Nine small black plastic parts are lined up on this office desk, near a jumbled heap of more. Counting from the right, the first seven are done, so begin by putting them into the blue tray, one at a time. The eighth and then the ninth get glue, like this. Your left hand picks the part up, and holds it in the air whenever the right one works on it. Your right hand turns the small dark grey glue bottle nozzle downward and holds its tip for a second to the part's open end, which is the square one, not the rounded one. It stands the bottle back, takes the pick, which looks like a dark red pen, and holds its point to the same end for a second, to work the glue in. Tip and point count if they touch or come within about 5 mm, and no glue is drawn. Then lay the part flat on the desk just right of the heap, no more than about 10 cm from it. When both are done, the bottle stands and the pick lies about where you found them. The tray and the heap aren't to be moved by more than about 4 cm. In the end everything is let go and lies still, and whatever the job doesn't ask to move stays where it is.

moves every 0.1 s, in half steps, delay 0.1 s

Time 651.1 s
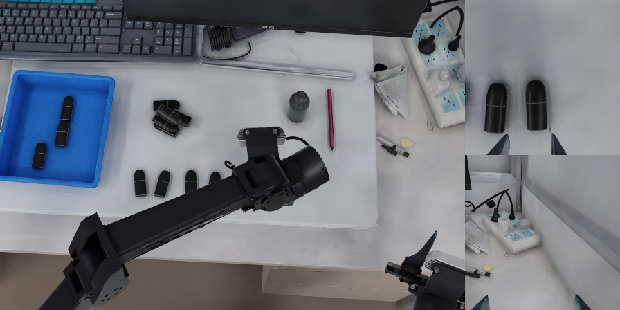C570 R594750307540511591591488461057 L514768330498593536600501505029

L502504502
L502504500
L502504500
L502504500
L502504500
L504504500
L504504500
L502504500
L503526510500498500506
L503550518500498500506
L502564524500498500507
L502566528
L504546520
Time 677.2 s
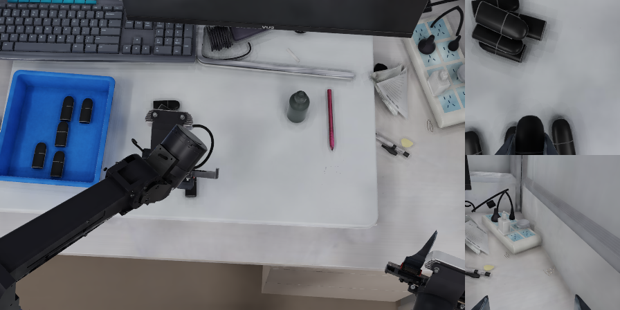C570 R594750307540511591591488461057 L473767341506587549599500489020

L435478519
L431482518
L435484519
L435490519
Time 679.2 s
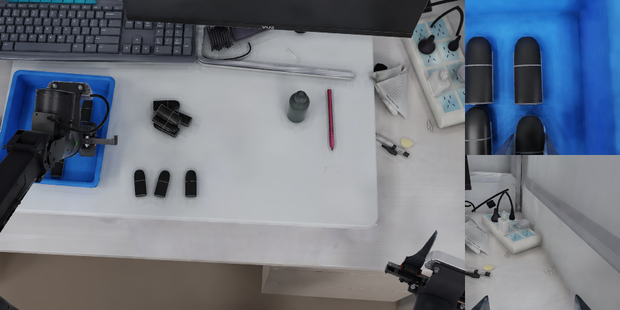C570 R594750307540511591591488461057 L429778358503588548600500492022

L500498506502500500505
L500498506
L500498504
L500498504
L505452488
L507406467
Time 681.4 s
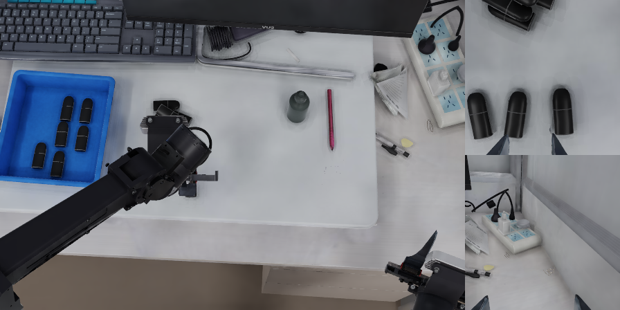C570 R594750307540511591591488461057 L475765334501593537600500498030

L522506494500494500500
L522506494
L518504497
L514502499500496502500
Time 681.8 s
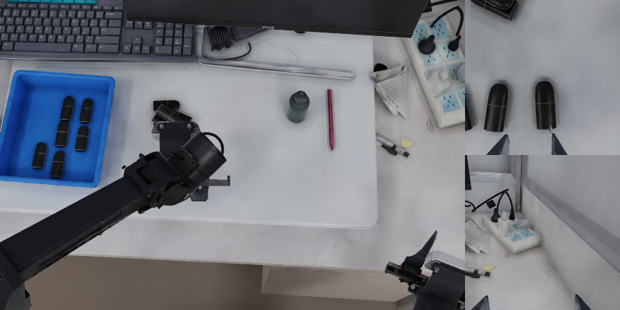C570 R594750307540511591591488461057 L480766331501593536600499500030

L512502499
L510502499
L504506502
L500508506
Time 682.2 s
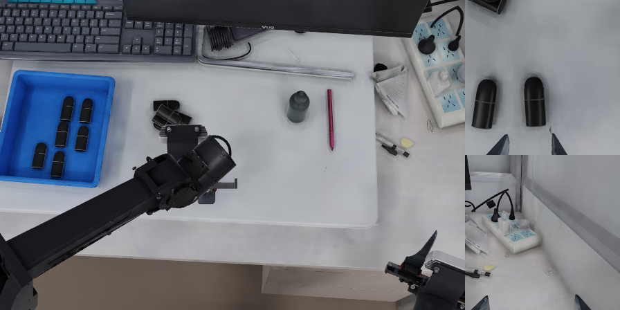C570 R594750307540511591591488461057 L482767330500594535600500500030

L501506508
L498504506
L498502506
L498500506
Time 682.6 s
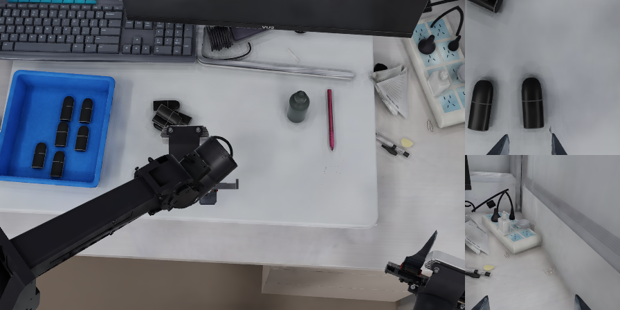C570 R594750307540511591591488461057 L482768331500594535600500500030

L498500506
L497500506
L497500506
L498500506
L498498504
L497498506
L496500504
L498500504
L498498506
L498498506
L498498506
L497522514502496500506
L498544524502496500506
L498560528502496500506
L500558528
L504542520
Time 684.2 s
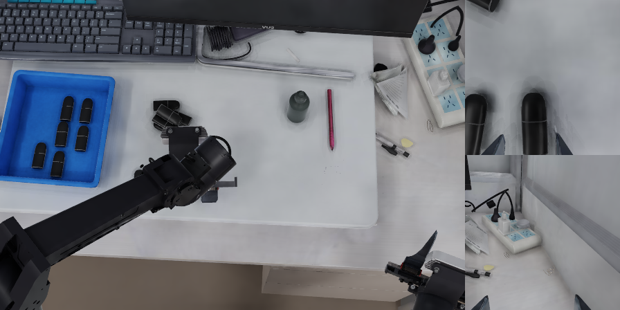C570 R594750307540511591591488461057 L482777334499594535600501502036

L503528514
L505510508
L502502506
hold
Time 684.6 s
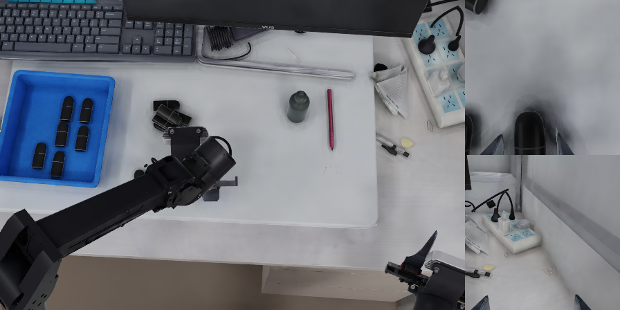C570 R594750307540511591591488461057 L482781335499593536600500502037

L500500502
L500500502500500500472
L500500502500500500472
L502500502500500500483
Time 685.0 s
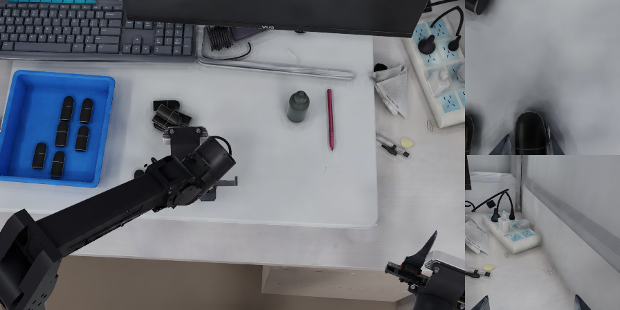C570 R594750307540511591591488461057 L482781336499593536600500502023

L502500502500500500490
L502500502500500500490
L500500500500500500490
L472464502
L446428504500502500490
L452438504
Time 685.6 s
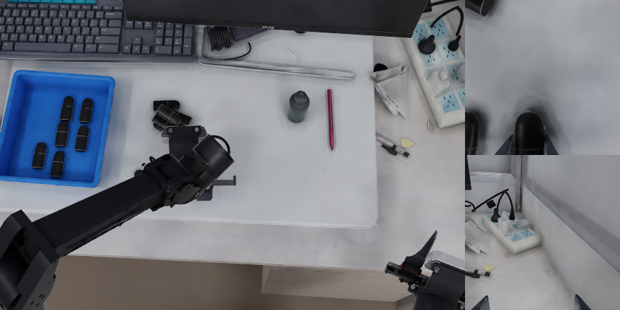C570 R594750307540511591591488461057 L479778336499593536600500502020

L480472502
L498498494
hold
hold
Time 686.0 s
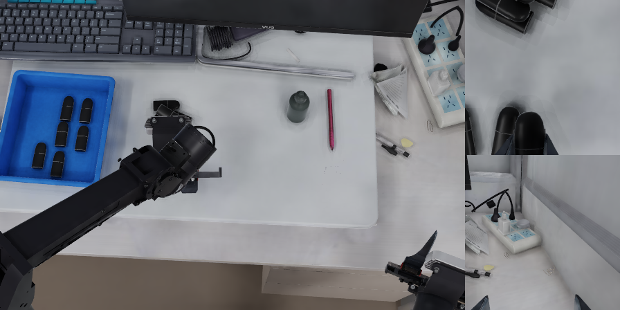C570 R594750307540511591591488461057 L475772337499593536600500502020

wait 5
R478502522496490500500 L472488502
R455506544492480501500 L446474504500504500490
R452500550492478501500 L436468507
R454492550496480500500 L436470505502504500490
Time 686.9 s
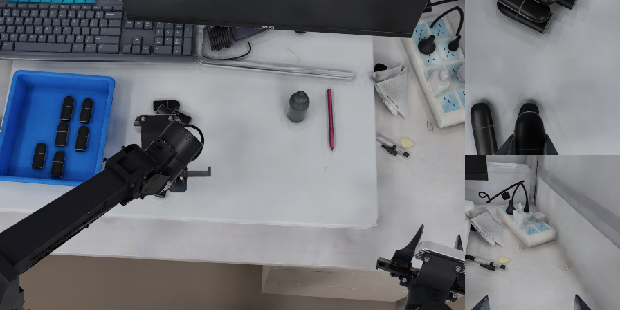C570 R589753312532517593595488470057 L469769337500593536600500501020

R450492552494478502500 L434472503500506500490
R452492550494478502500 L436474505
R450494550494478502500 L432482506500506502490
R446496555494474502500 L428490504500506502490
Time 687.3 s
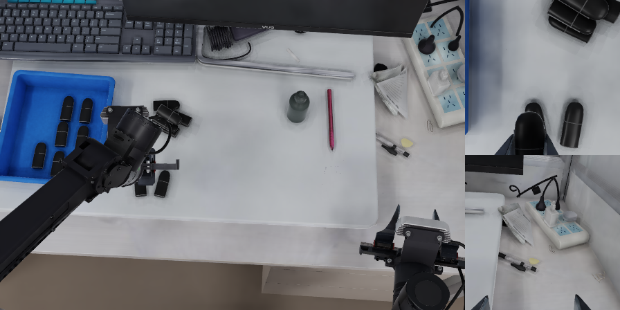C570 R580754321518524595598487484057 L457763338501593537600499499020

R448496550494476502500 L430492506500506502490
R446496551494476502500 L432498508500506500490
R442498553492474503500 L430504506500508500490
R446498551492474503500 L434506507500508500490
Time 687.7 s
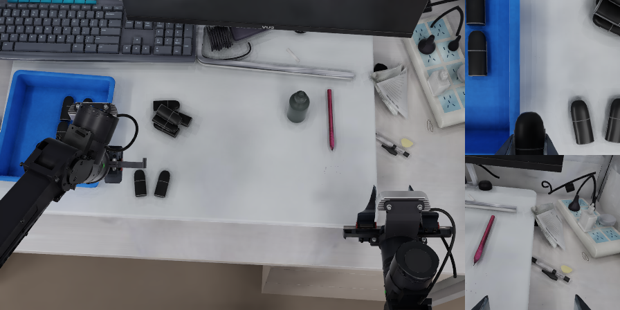C570 R570755331503531595599489500057 L443763338501593536600500497020

R446498551492474503500 L441514515502508500490
R442500553492474503500 L443524519502506500490
R446502549492474503500 L447526518502506500490
R446502549492474503500 L472534520504504500505
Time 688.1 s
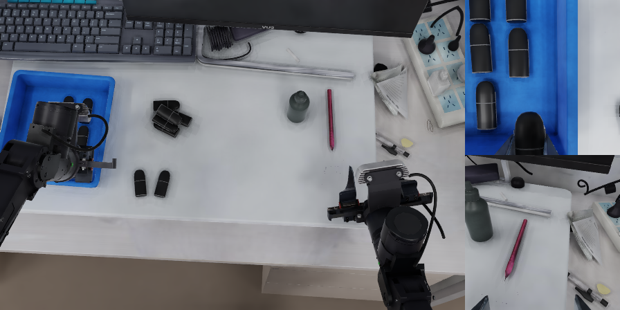C570 R560756341488537592598491516057 L431766339502594535600500494020

R442502551490472503500 L492544523
R443506545490474503500 L502544522
R443510543488474503500 L500534520
R444510547486474503500 L500528520
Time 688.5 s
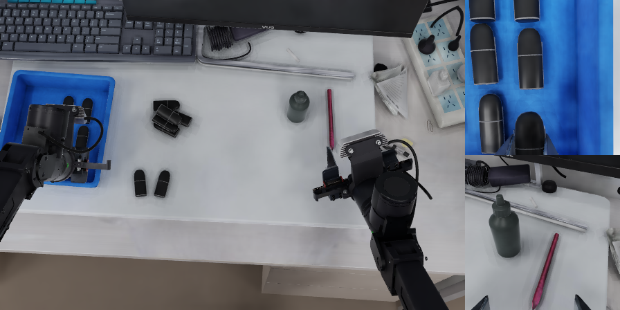C570 R550756351473542587595495532057 L428773342502594535600501492020

R445508545488474503500 L501524516
R451516544490480501500 L501518514502500498506
R456524546492486501500 L501514512
R470518529496492500500 L501508510502500498514
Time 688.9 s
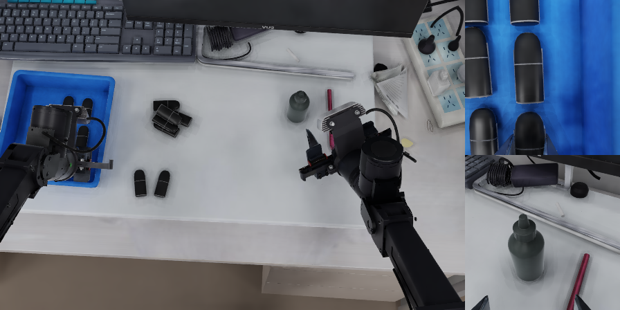C570 R541759361462547580590498544057 L428777344502593536600501492020

R483508511 L500506506502500500509
R492498503 L502474496498508500508
R494496502 L503446484494518502500
R496496500 L506424477494524502500
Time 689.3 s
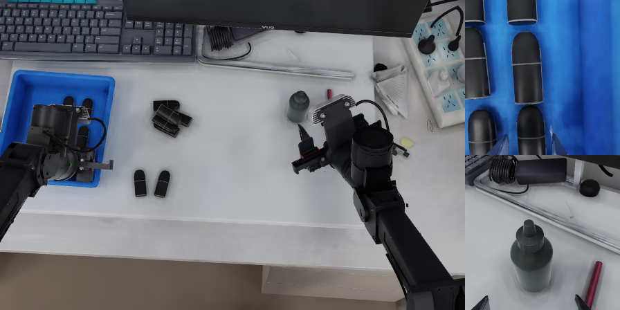C570 R539761364460548578589499546057 L428776343503594535599501489031

R496496500 L504446480494518502500
R496496500 L519462482490526505500
R496496500 L537466487486536505500
R496496500 L551470492486542505500
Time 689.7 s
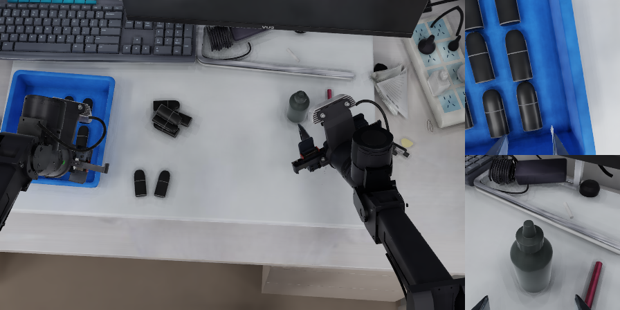C570 R539761364460548578589499546057 L430765340506595530597503474032

R496496500 L553484492485542507500
L555496491485544507500
L556500493487544507500
L556506493487542507500
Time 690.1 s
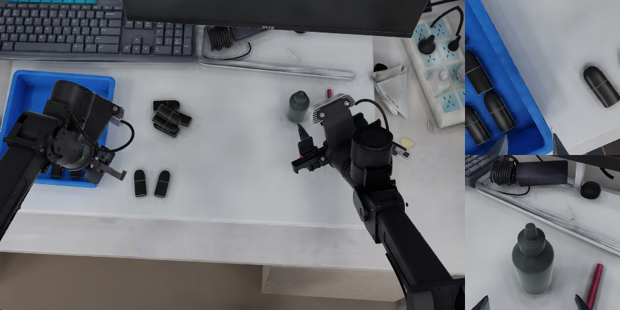C570 R538760364460548578589499546057 L440761340508598520586503448032

L556510495485542507500
L556514495485542507500
L556514493485544507500
L536508495495576506500
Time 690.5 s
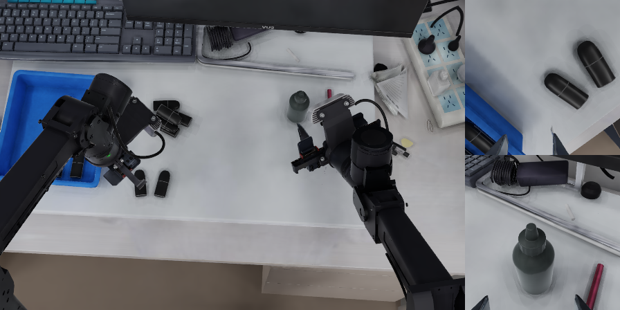C570 R538760364460548578589499546057 L451763340507599509568502427032

L514504497500606506500
L500500500507626507500
L500500502507632507500
L500500502507634507500
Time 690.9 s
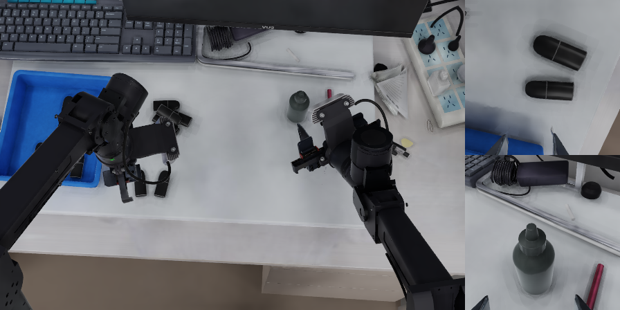C570 R538760364460548578589499546057 L454764340507600504512504401032

L500500502507634507500
L500500500507634507500
L500500500507636507500
L500500500507636507500
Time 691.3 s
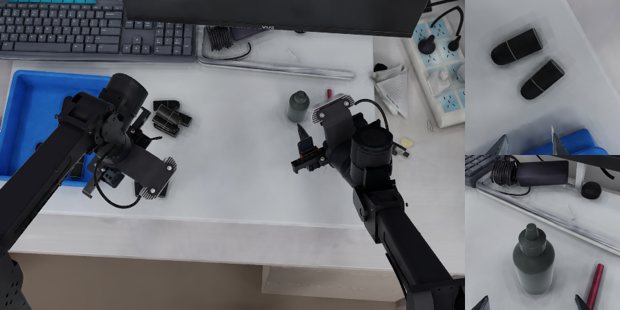C570 R538760364460548578589499546057 L456763342506600503435506424032

L500500500507634507500
L522506496498602506500
L540510495492570505500
L536510495492538505500
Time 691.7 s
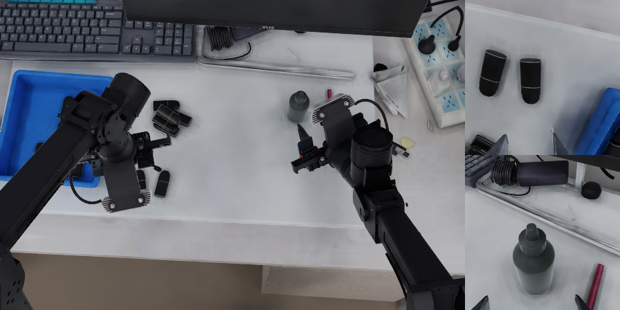C570 R538760364460548578589499546057 L460764342504600500401504486032

L528508494490526505500
L526506496490522505500
L528508496490522505500
L522508494492518503500
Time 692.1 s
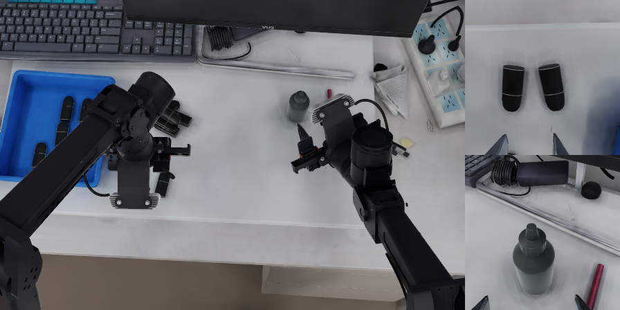C570 R538760364460548578589499546057 L467765341502600496400502504032

L512504495494512502500
L510504497494510502500
L512504497494510502500
L514506495494510502500
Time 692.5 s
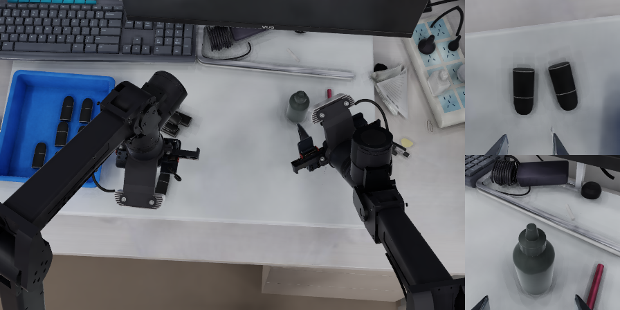C570 R538760364460548578589499546057 L470766341500600493401501513032

L514504495494510502500
L514504497494512502500
L508504497496508502500
L502504496
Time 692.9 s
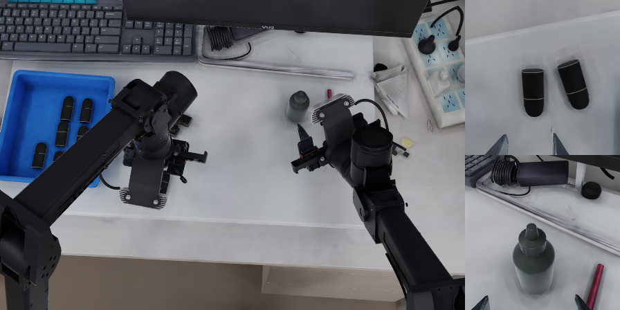C570 R538760364460548578589499546057 L473766341498600491402500519032

hold
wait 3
R491510517 L498528494490500503500
R481518534 L497552492482500503500
R476524544 L499566490478500504500
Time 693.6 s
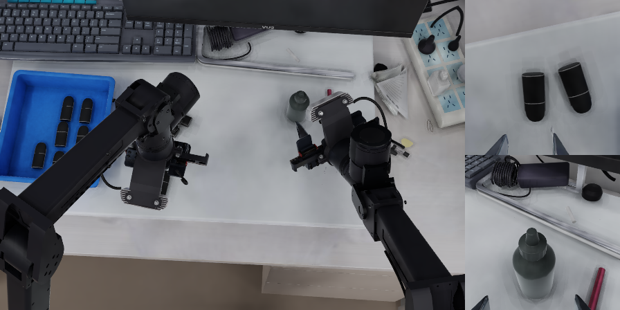C570 R537761366459547578588499547057 L473769340497599488402499521032

R478524546 L501564492478500502500
R485518539 L502546494488500501500
R489514531 L502532496
R494510521 L504512500
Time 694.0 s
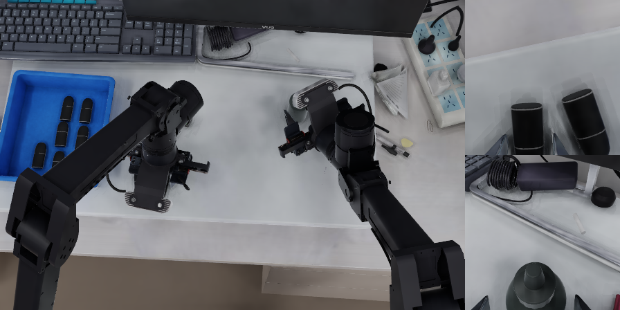C570 R533765373459548577588499548057 L472780338493597477402498521032

R497508512 L504504502
R500506506500502500493 L504502502
R502502504500502500493 L504502502
R502502502500502500471 L504502502500500498478
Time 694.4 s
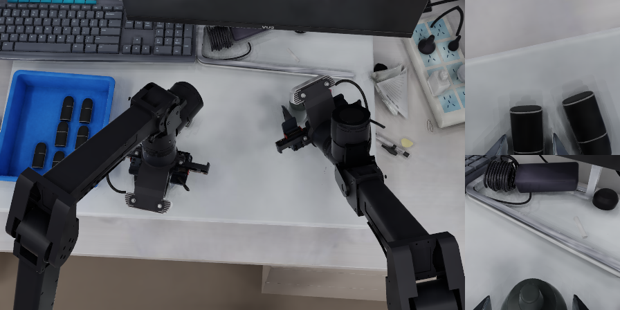C570 R532766375459548578588499548053 L472781338494597477402498521032

R502502502500502500474 L504502500500500498478
R502502502500502500484 L502502500500500498487
R502502502500502500488 L502502500500500498491
R502502502500502500488 L502502500500500498491
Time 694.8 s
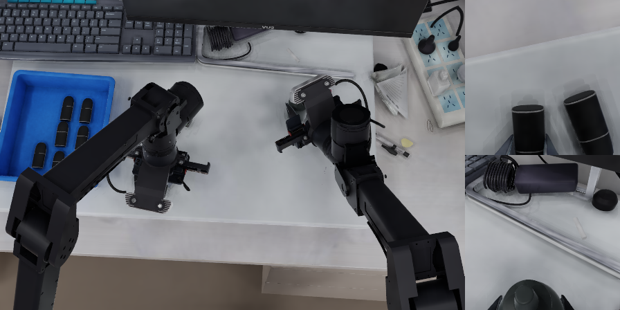C570 R532766375459547578588498548038 L472781338494597477402499521020

R502502502500502502488 L502502500498498498490
R500484502 L502476500506498498490
R502466502 L502450502512498497490
R483436491508492505490 L523418514522490496490
R466410481519484510490 L540400525528480498490
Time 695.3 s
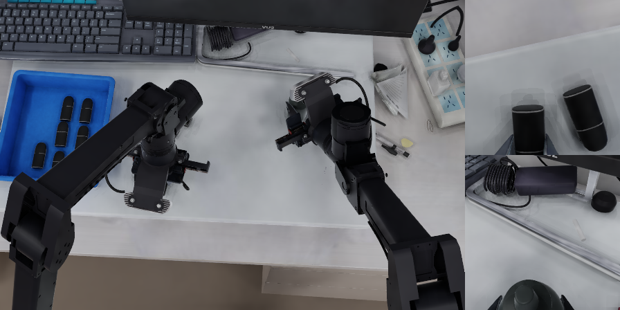C570 R532763375459547578588499548038 L473776339496598482402499521020

R471436484515486509490 L531432515520482498490
R485474491506494503490 L508472503506488502490
L494496500500494504490
L496498502
